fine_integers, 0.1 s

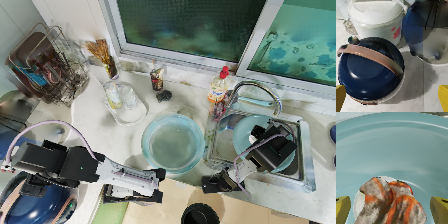R 241 -513 11, 58 -39 -71, -57 -82 -1, 79. L 41 420 395, 17 79 -60, 98 -21 0, 94. Camera -120 31 972, 49 -3 -87, -8 -100 -1
24123,-51347,1084,25977,-8203,10678,7946,4061,42003,39491,-18585,-15067,-9357,9386

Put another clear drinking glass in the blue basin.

23855,-51321,1622,25939,-8169,10679,8038,4050,42013,39483,-18589,-15062,-9356,9400
